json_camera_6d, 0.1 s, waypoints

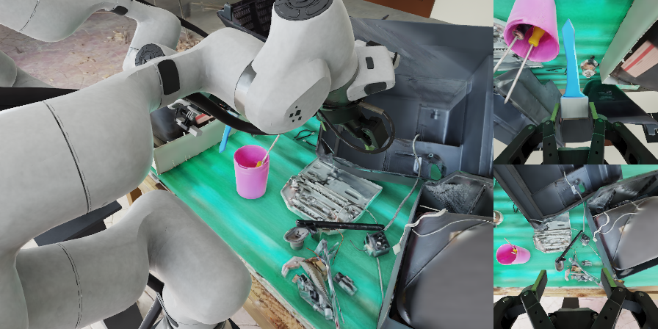R 195 -51 712, 38 40 83, 69 47 -54, 85. L -38 -163 1065, 48 15 87, -74 -47 49, 46. Camera 865, 0 -74 -67
{"right": {"position": [0.195, -0.051, 0.712], "rotation": [0.610, -0.787, 0.095, 0.694, 0.473, -0.543], "gripper": 0.085}, "left": {"position": [-0.038, -0.163, 1.065], "rotation": [-0.479, 0.871, 0.112, -0.737, -0.468, 0.487], "gripper": 0.046}}

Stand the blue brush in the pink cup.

{"right": {"position": [0.195, -0.051, 0.712], "rotation": [0.610, -0.787, 0.095, 0.694, 0.473, -0.543], "gripper": 0.085}, "left": {"position": [-0.032, -0.179, 1.031], "rotation": [-0.313, 0.857, 0.409, -0.745, -0.489, 0.454], "gripper": 0.007}}
